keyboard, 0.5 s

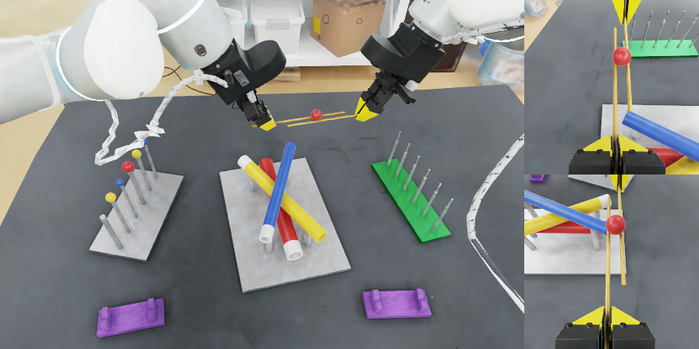R 187 452 545, -46 88 -10, -21 0 98, 3. L 5 450 519, 46 88 10, 21 0 -98, 4. Camera 592, -1 75 66, 100 1 0

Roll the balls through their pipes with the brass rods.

R> d40 x3 L> d40 x4
